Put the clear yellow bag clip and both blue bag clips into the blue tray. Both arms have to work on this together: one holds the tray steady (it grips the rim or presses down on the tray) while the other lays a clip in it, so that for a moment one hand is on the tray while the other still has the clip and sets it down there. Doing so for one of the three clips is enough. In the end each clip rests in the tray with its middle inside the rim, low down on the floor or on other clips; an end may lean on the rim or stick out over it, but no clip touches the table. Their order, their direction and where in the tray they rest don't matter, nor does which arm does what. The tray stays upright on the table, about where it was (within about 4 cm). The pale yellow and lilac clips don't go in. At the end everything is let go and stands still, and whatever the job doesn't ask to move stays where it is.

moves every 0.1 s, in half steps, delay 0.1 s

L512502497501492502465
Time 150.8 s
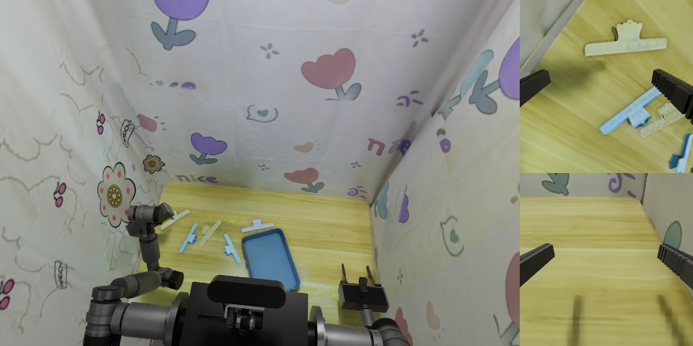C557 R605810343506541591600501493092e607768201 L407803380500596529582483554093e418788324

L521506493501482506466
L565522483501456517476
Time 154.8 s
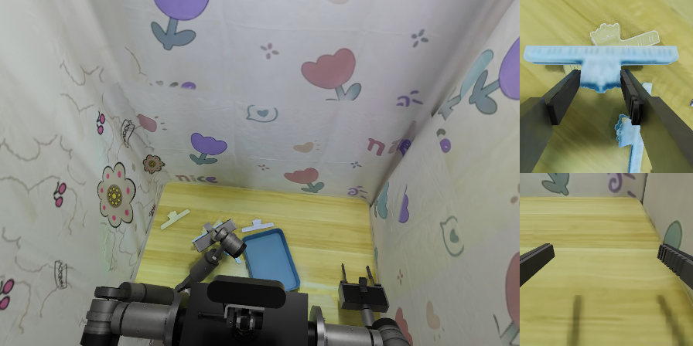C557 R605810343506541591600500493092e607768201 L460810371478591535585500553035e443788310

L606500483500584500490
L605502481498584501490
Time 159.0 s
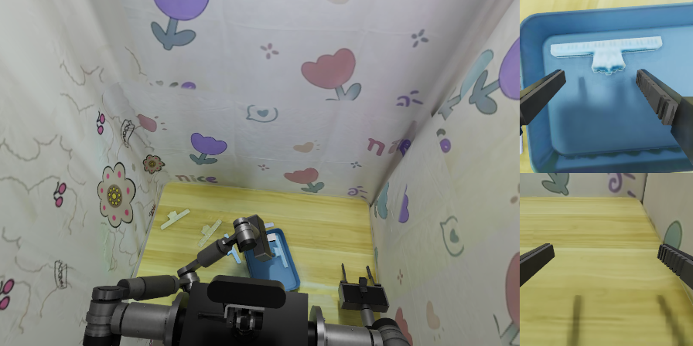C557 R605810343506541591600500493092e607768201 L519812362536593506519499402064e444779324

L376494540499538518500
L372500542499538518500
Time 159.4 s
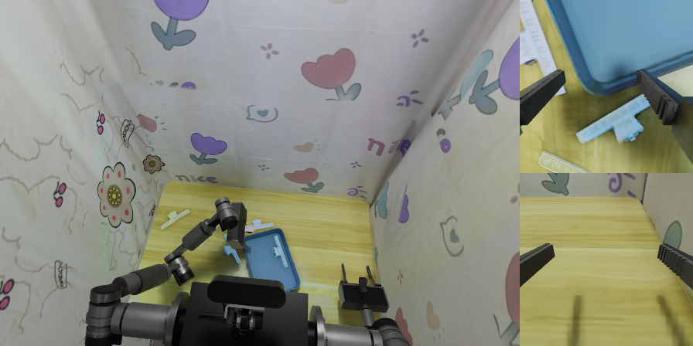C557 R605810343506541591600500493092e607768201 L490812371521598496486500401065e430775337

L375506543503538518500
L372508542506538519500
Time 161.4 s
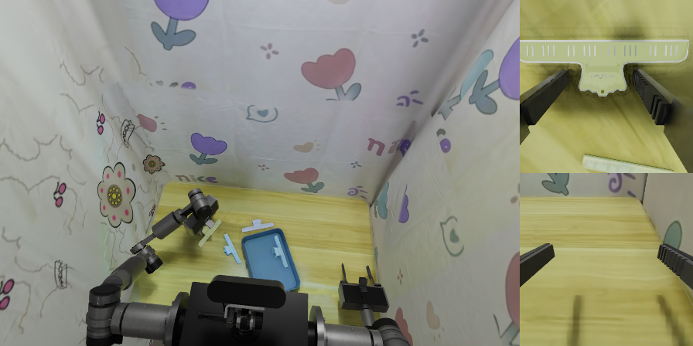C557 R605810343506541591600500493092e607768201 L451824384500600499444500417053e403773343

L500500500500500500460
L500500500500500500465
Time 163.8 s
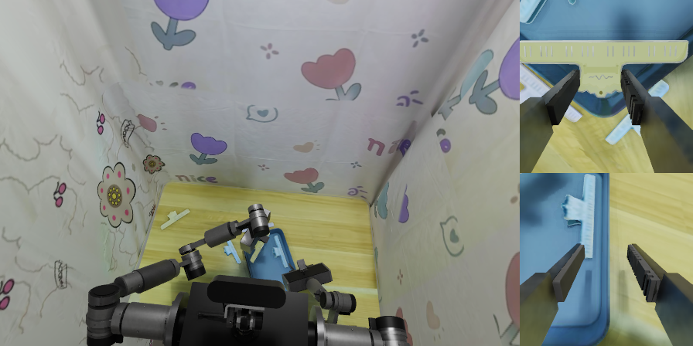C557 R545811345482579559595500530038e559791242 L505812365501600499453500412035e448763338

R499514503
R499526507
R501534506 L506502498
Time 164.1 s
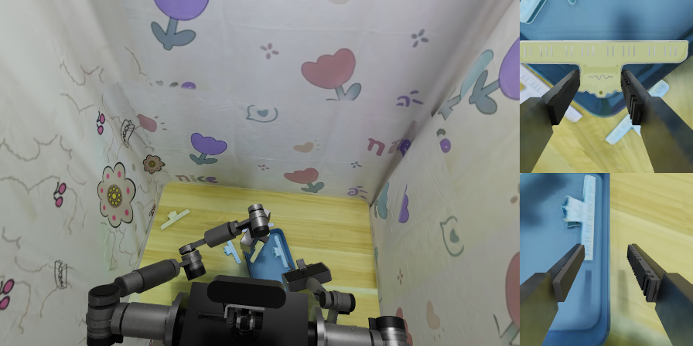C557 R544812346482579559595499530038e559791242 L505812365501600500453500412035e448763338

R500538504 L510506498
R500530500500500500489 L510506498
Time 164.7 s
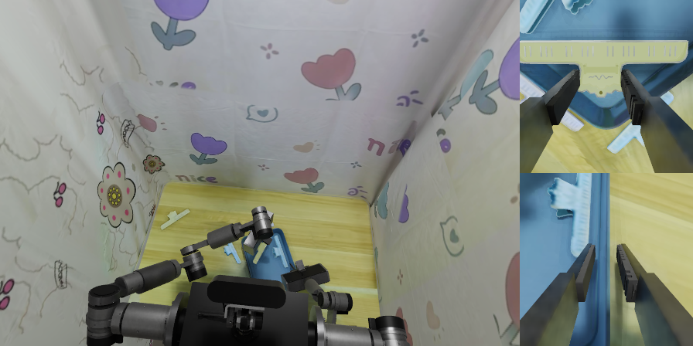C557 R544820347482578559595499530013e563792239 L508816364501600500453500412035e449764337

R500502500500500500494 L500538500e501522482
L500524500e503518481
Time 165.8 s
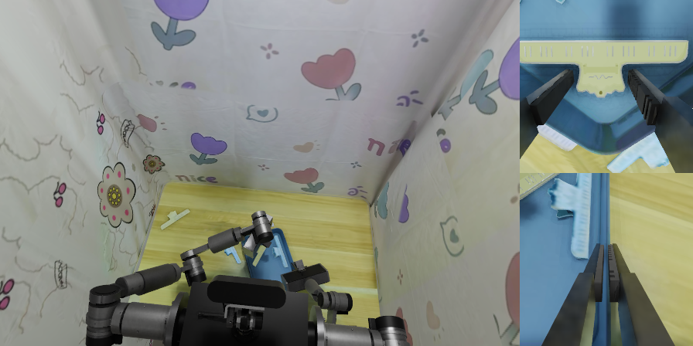C557 R544820347482578560595500530008e563792239 L508823364501600500453500412050e449767334

R500500500500500500524 L500482500
R500500500500500500511 L500464500
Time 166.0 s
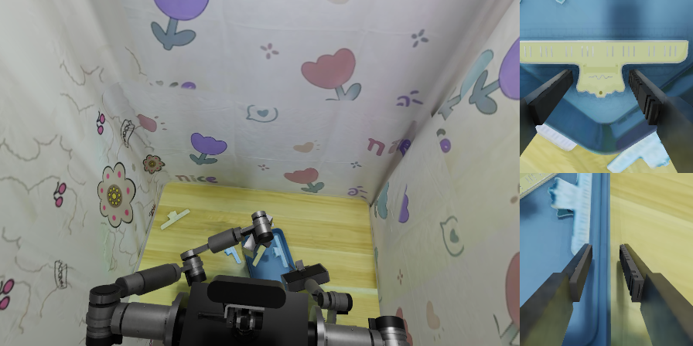C557 R544820347482578559595500530030e563792239 L508823364500600500453500412051e449767334

R500484500 L494454501499496498514
R500472500 L487448499499490498514
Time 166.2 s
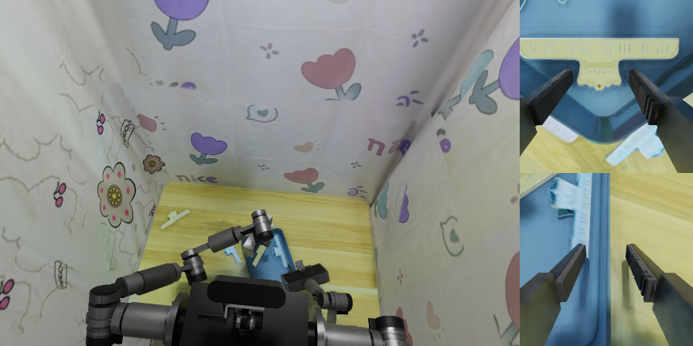C557 R544820346482579559595500530036e563792239 L507820364500600500454500411055e450766334

R503464501501500502516 L462462499499468494506
R506460499500500500516 L440474497498450490500
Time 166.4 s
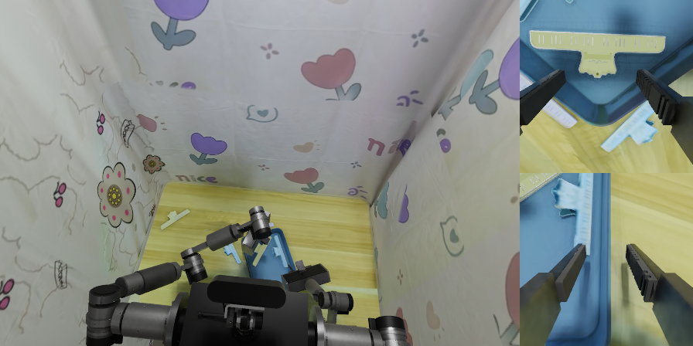C557 R544816346481579558595500530044e561792241 L505812364504600500464502407065e448768334

R519466498500500500508 L424492495497440488500
R530474498 L418502496498434486500
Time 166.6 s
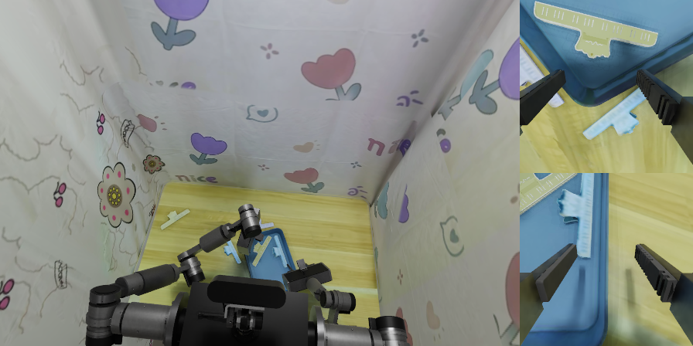C557 R545813345481579558595500530052e560792243 L499811364507600500480501402065e445771333

R539484499 L414512493498432486500
R540492498 L414516493500432485500
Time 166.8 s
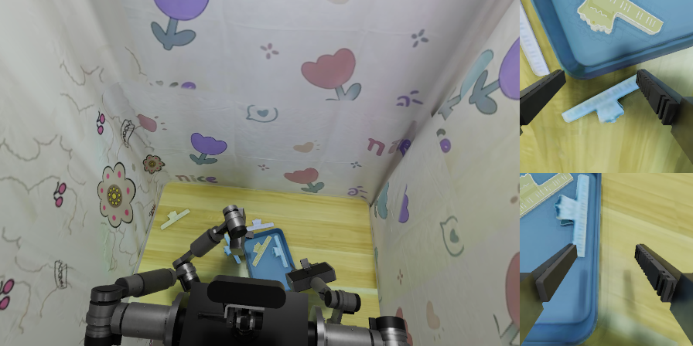C557 R549810345481579558595500530052e560792245 L490811363512599502505501400065e440778329

R536496498 L426516495502442488500
R530498498 L438514496503450492500
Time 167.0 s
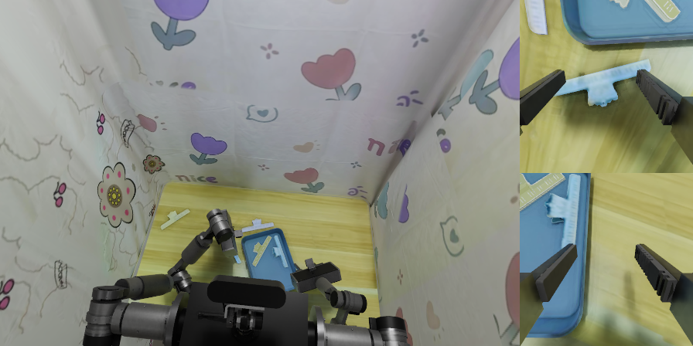C557 R553810345481579558595500530052e562793246 L481813363517598505529500404065e436785323

R519500498 L463510496502470495500
R508500499 L481508497501488497500
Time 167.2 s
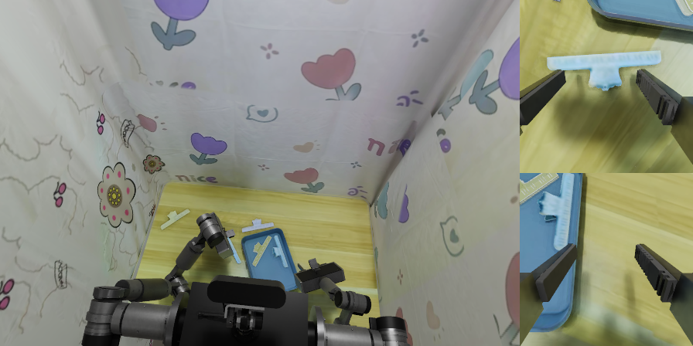C557 R556810345481579558595500530052e563794247 L476814363518598509545500410065e433788319

L494502501
hold
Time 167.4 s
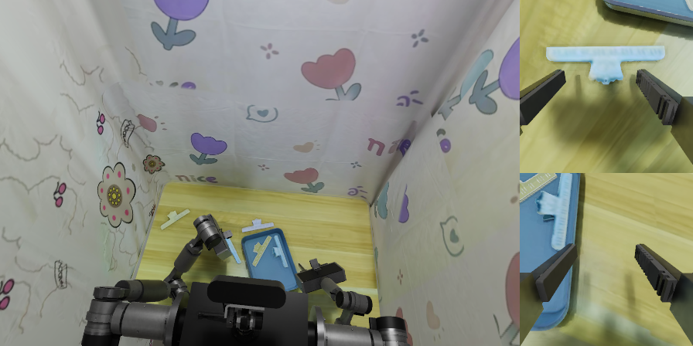C557 R556810345481579559595500530052e563794247 L475814362518598510547500412065e432789318

hold
hold
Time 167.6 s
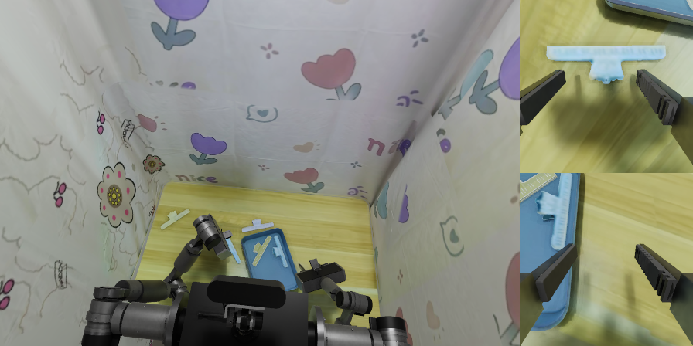C557 R556810345481579559595500530052e563794247 L474814362518598510547500412065e432789318

L503516497
L505530496500498500500
L502540495
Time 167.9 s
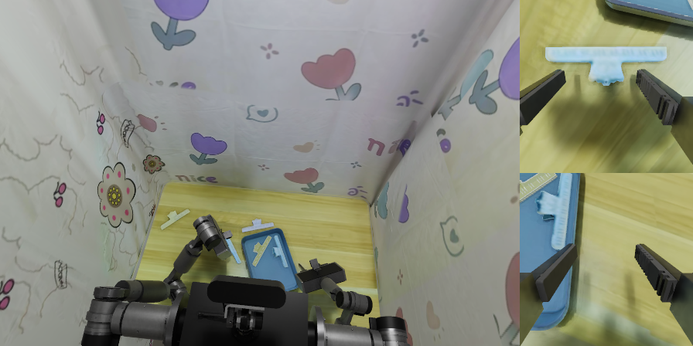C557 R556810345481579559595500530052e563794247 L475816362519598511548500412065e431790317

L503544497
L501534497500500500491
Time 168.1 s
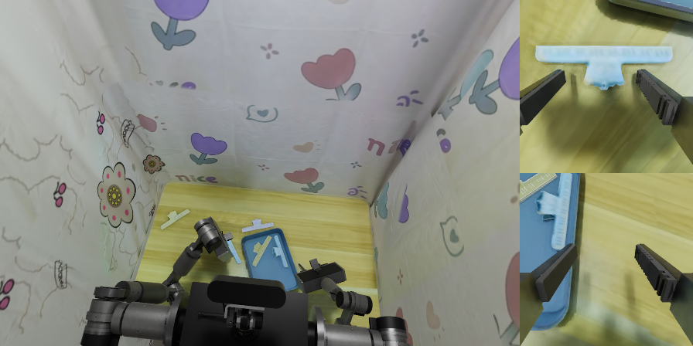C557 R556810345481579559595500530052e563794247 L475820362519598511549500413065e430792314

L499520498500500500491
L500510500500500500460
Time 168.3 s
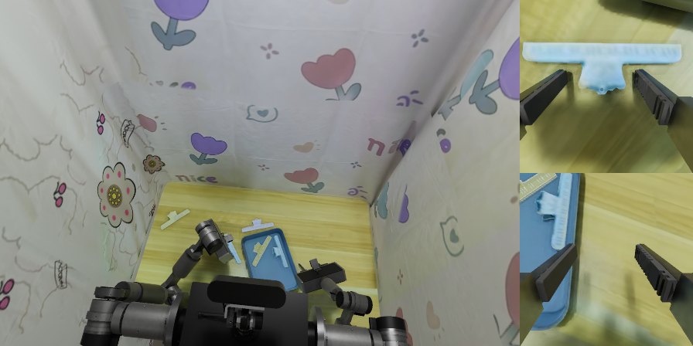C557 R556810345481579559595500530052e563794247 L475823362519598511549500413059e429793313

L500504500500500500460
L500502500500500500460
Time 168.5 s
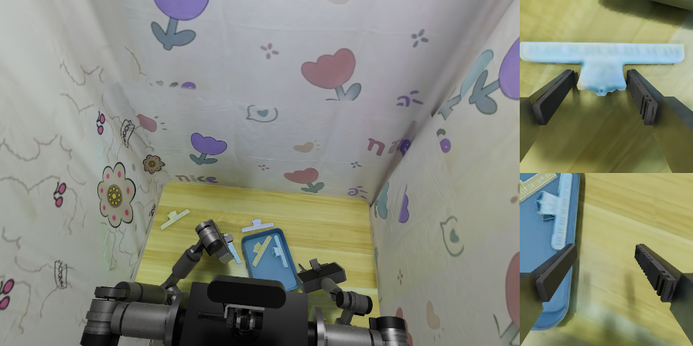C557 R556810345481579559595500530052e563794247 L475824362519598511549500413041e428793312

L500500500500500500465
L500500500500500500465
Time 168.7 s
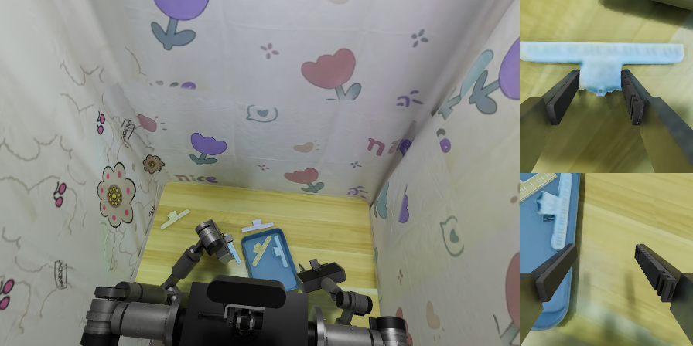C557 R556810345481579559595500530052e563794247 L475824362519598511549500413035e428793312

L500500500500500500465
L500480500
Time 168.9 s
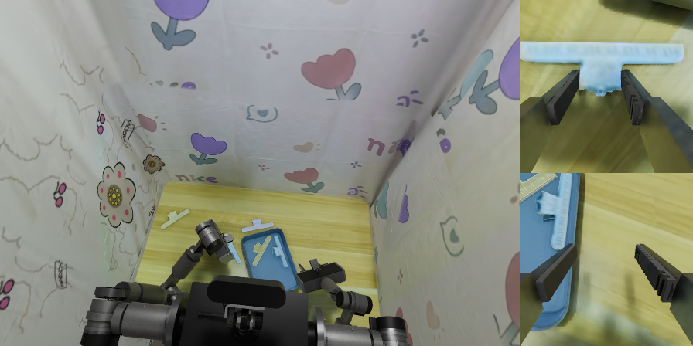C557 R556810345481579559595500530052e563794247 L475824362519598511549500413035e428793312

L500460500
L507448497
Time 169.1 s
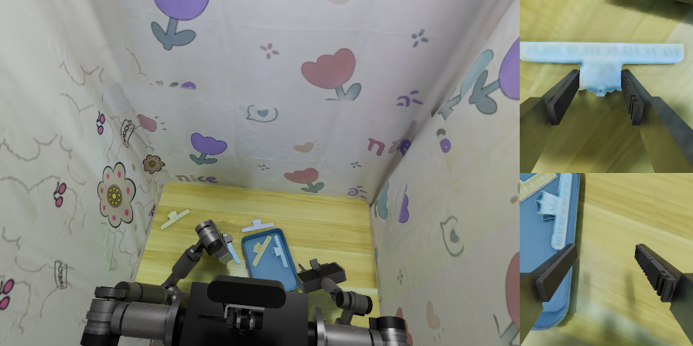C557 R556810345481579559595500530052e563794247 L475823361518598510549500413035e429793313

L517442493500504500490
L545452474500516500490
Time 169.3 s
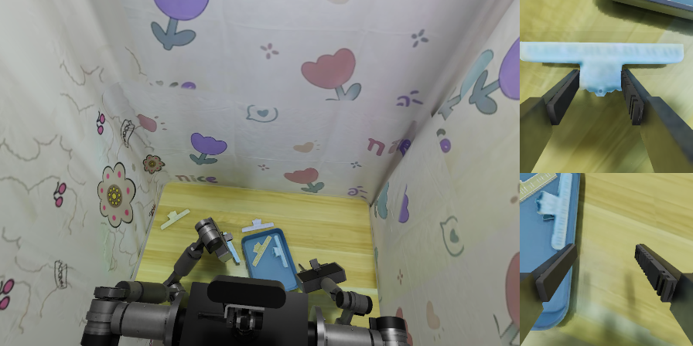C557 R556810345481579559595500530052e563794247 L476816361518598510548500412035e433790316

L572462460500524500490
L589478449499530498490
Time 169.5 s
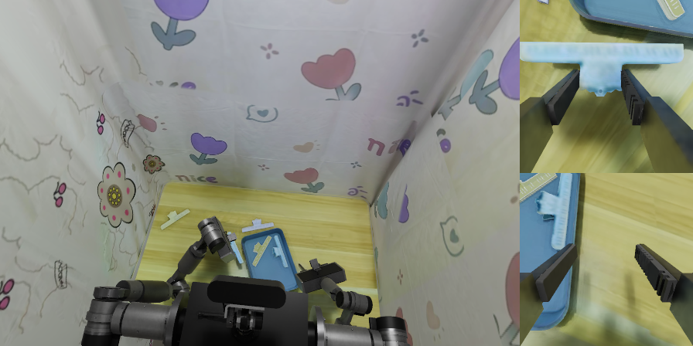C557 R556810345481579559595500530052e563794247 L481812358519598509542500409035e437788317

L597490443499532498490
L599500440500532500490
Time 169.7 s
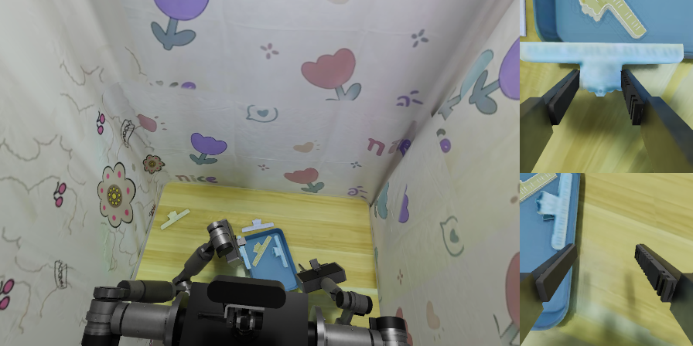C557 R556810345481579559595500530052e563794247 L491810352520598507532500405035e442786316

L597504441500534500490
L583506449500530500490
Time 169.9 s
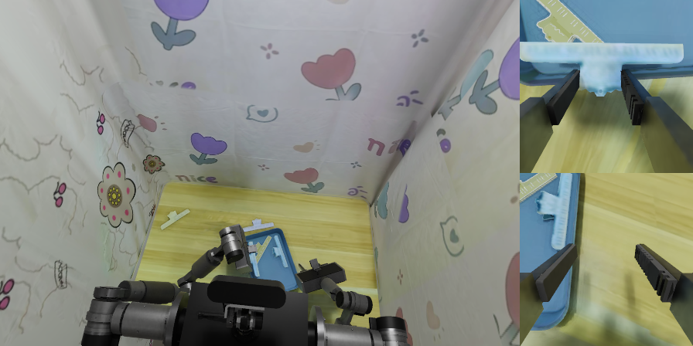C557 R556810345481579559595500530052e563794247 L501810346521598504520500402035e447784315

L571508459499524498490
L544506475499514498490
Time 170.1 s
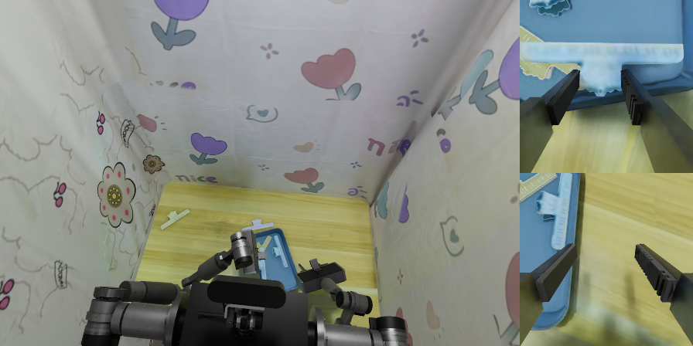C557 R556810345481579559595500530052e563794247 L510811341521598502510500401035e450782314

L520502487500506500490
L508500494
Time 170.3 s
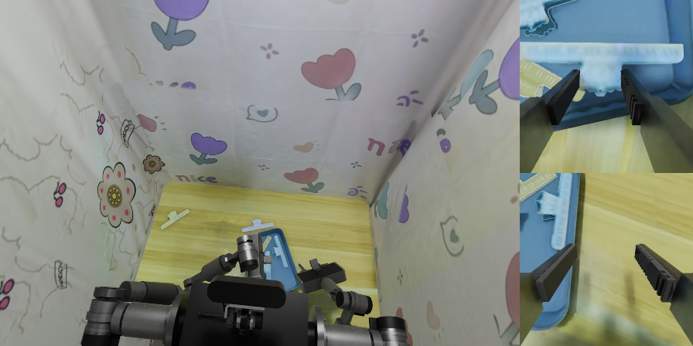C557 R556810345481579559595500530052e563794247 L513812339521598501506500400035e452782314

L504498498
hold
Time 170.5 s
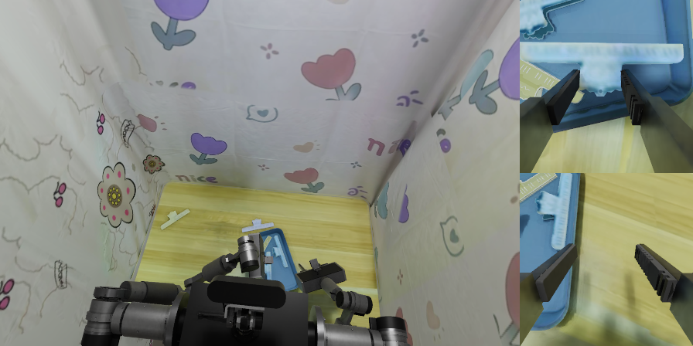C557 R556810345481579559595500530052e563794247 L514812338521598501505500400035e452781313

hold
L503512501
L506522499
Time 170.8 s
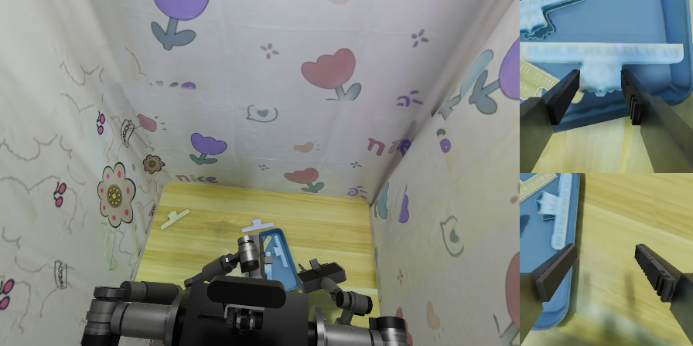C557 R556810345481579559595500530052e563794247 L514812338521598501505500400035e452782313

L504534498
L502540499500502500490
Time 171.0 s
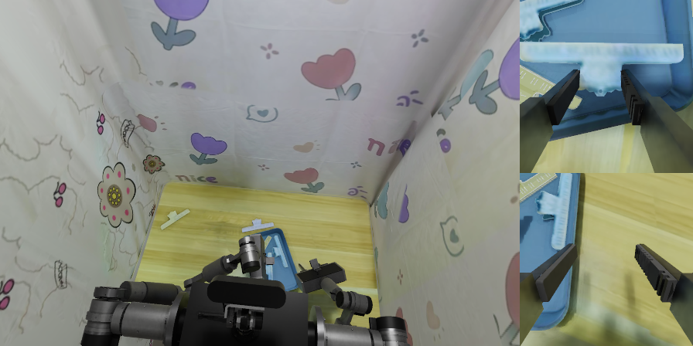C557 R556810345481579559595500530052e563794247 L515814338522598501505500400035e451782313

L500538500
L500532500
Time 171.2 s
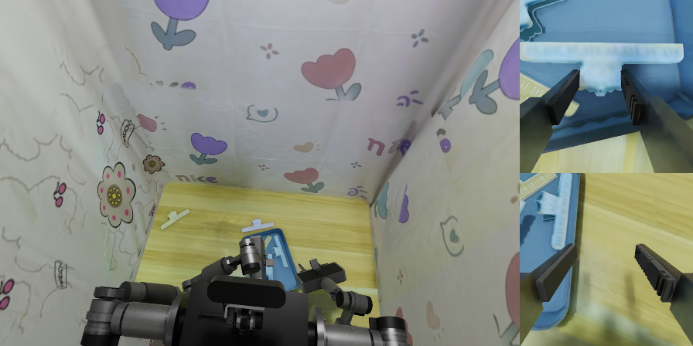C557 R556810345481579559595500530052e563794247 L516819338522598501504500400035e449784312

L498522501
L498512501
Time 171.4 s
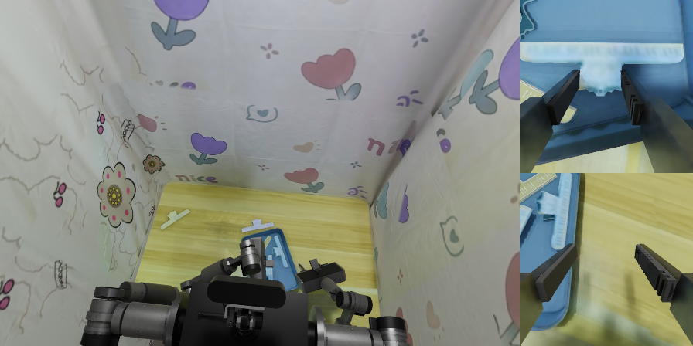C557 R556810345481579559595500530052e563794247 L516822338522598501504500400035e448785312

L500504500500500500516e506504482
L500500500500500500516e509502481
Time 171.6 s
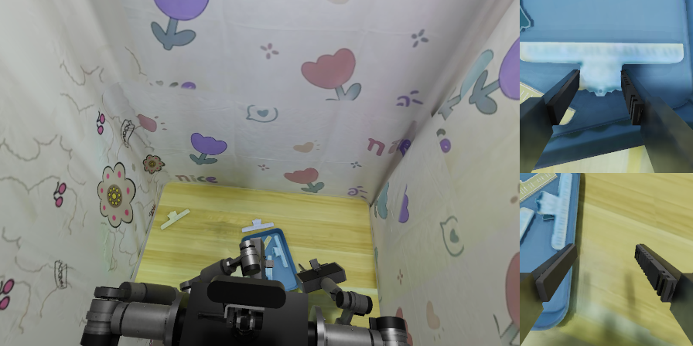C557 R556810345481579559595500530052e563794247 L515823338522598501504500400036e448785311

L502500499499500498514
hold
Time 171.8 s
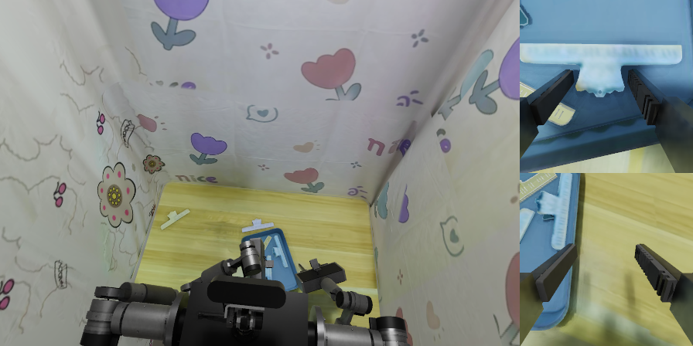C557 R556810345481579559595500530052e563794247 L515823338521598501504500400050e449786309

hold
hold
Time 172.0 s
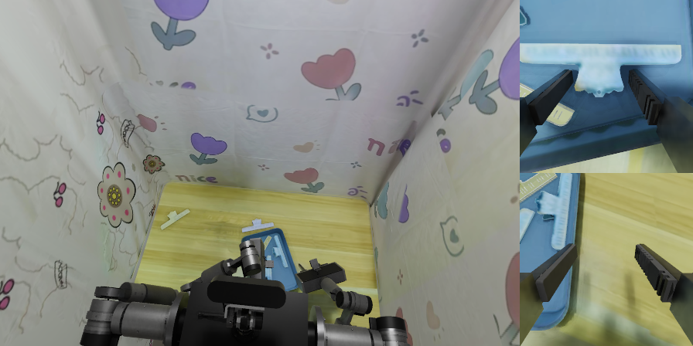C557 R556810345481579559595500530052e563794247 L515823338522598500504499400051e449786309

hold
L500482500
L500464500
L489452500
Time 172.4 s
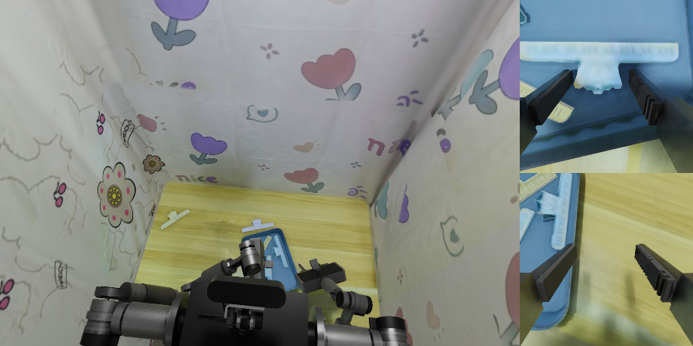C557 R556810345481579559595500530052e563794247 L515822338521598500504499400051e449785309

L479446502
L457456505
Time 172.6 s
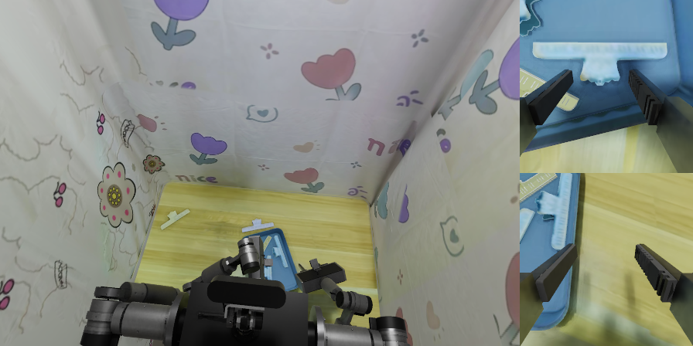C557 R556810345481579559595500530052e563794247 L513816338521598500504499400051e451784310

L438468507
L450486504
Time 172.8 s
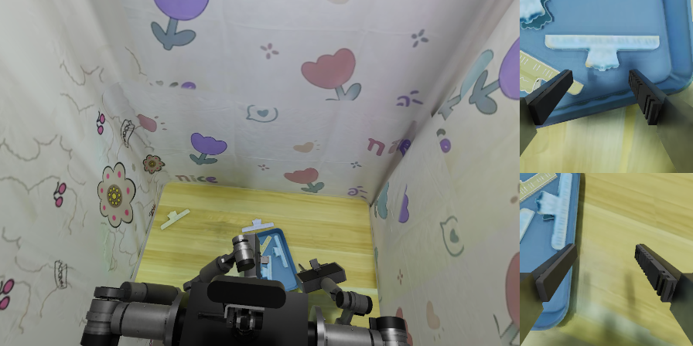C557 R556810345481579559595500530052e563794247 L509811338522598500504499400051e451783311

L470498502
L487502501
